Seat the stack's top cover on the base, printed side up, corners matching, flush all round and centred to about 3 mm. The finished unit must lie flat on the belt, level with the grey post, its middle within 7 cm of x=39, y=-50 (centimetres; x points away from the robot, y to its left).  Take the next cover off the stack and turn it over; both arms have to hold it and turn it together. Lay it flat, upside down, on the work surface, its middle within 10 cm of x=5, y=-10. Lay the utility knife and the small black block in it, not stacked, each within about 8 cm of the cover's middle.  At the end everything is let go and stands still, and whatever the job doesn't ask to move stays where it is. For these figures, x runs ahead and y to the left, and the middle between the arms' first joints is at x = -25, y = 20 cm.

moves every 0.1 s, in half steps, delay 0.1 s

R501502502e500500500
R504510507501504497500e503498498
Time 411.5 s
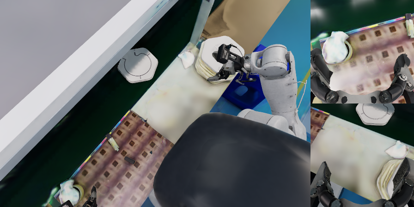C572 R558677351421558522527499596121e634679275 L418706216454560566582499558120e516691146

R510520513500508493500e506494494
R513530515499510491500e508490491
R518536520500512488500e510486490
R526546524501514486500e514484488
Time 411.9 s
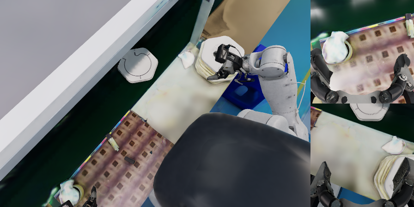C572 R561681355426561528532497595121e635678273 L418706216454560566582499558120e516691146

R531552526503514482500e514482485
R539558528504516479500e516478484
R547560529506516478500e517476481
R553562527508516474500e517472481
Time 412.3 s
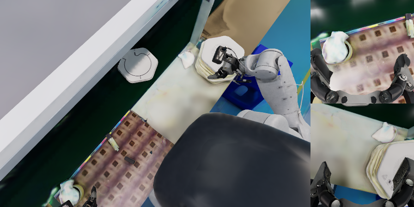C572 R568691361438569538542488590121e638674271 L418706216454560566582499558120e516691146

R556560525509514472500e519470480
R559556522511512471500e519468480
R560552521515508470500e518466478
R563550517516504468500e518464478
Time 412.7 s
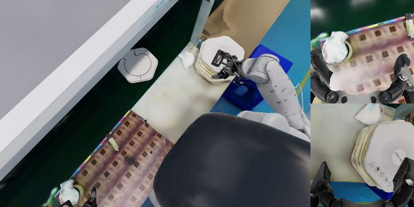C572 R580702368458575551547470583121e641668267 L418706216454560566582499558120e516691146

R563546512516500468500e516462479
R558540508518496467500e514462480
R556536505518494467500e514462480
R548530500516490468500e513462483
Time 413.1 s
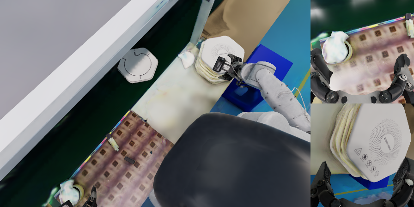C572 R592710372476575562536448577121e644661263 L418706216454560566582499558120e516691146

R541526495514486469500e512462484
R536524491512484472500e510462485
R530522487510482473500e508464486
R527520487510482473500e507468489
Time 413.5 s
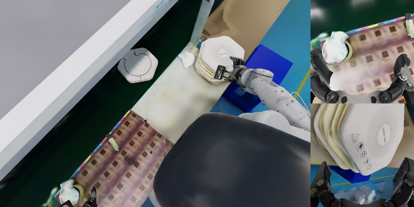C572 R600714372484571568516434573121e646654260 L418706216454560566582499558120e516691146

R519518485508482477500e506470490
R513518483505482481500e505472493
R510516485504484484500e503476494
R510514485502486487500e503482494
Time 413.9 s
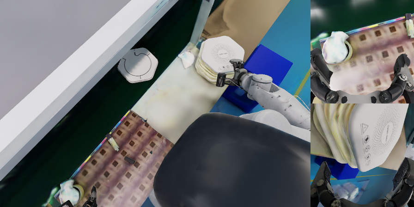C572 R603716370486569571495428569121e647649259 L418706216454560566582499558120e516691146

R506510487501490490500e501486495
R505508493500494493500e501492497
R501504495e500496500
hold
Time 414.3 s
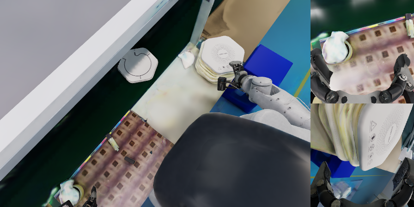C572 R604718368486569571487428568121e648646258 L418706216454560566582499558120e516691146

hold
hold
hold
R509506504500490500466
R518510508501480502466
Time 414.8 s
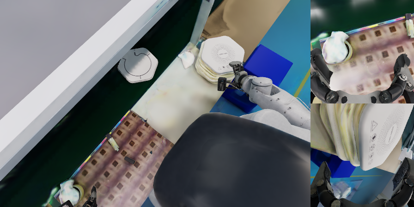C572 R604718368485569571485428568115e648646258 L418706216454560566582499558120e516691146

R532512512502478499477e497506490
R532512512502478499495e494518490
R530508515503480501500
R530508515503478501500
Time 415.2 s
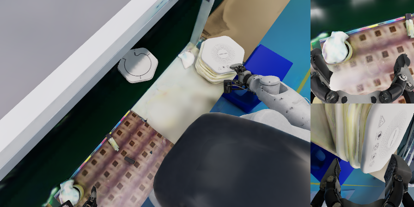C572 R608721369472568567475427564087e647646257 L418706216454560566582499558120e516691146

R529510511502476499500e499514510
R532512512502478499500e497526506
R528508516501480502500
R528510516503480501500
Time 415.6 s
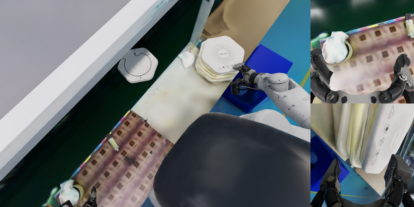C572 R613723371460568562464426558087e648648260 L418706216454560566582499558120e516691146

R527512515502478499500e500520523
R528516509500480500500e497526523
R521514516503490501500
R517520513
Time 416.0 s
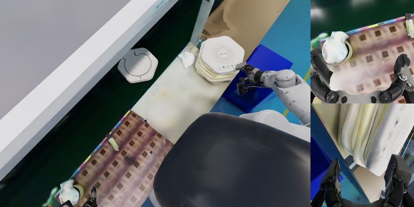C572 R619726373452567556457426551087e648650264 L418706216454560566582499558120e516691146

R510526506500498500500
R505520504e494524506
R502514503e494524501
R501510502
